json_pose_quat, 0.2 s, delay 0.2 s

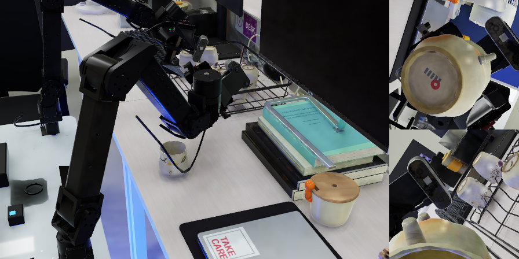R 395 18 183, 39 92 2, 52 -20 -83, 61. L 369 116 197, 17 -96 -23, 33 -17 93, 87. Camera -10 -1026 674, 29 82 -50, 94 -33 0
{"right": {"position": [0.395, 0.018, 0.183], "rotation": [0.629, -0.697, -0.069, -0.339], "gripper": 0.061}, "left": {"position": [0.369, 0.116, 0.197], "rotation": [0.618, 0.763, 0.184, -0.040], "gripper": 0.087}}

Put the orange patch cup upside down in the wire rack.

{"right": {"position": [0.395, 0.015, 0.196], "rotation": [0.697, -0.626, -0.047, -0.346], "gripper": 0.047}, "left": {"position": [0.371, 0.106, 0.205], "rotation": [0.669, 0.700, 0.238, -0.079], "gripper": 0.088}}
